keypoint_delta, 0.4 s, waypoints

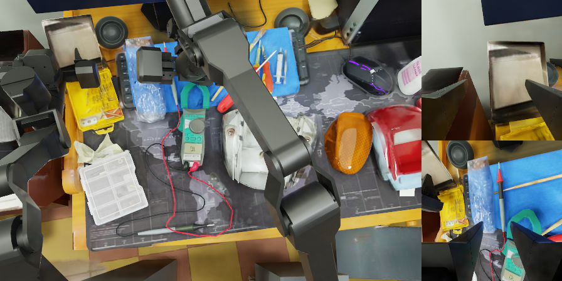R -68 646 318, -39 89 22, 92 37 14, 39. L -338 680 385, -16 32 94, 99 10 13, 85. Camera 752, 0 96 27, 100 0 0

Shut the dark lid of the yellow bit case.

R500500500496499499504502500 L490458521544543464532564492
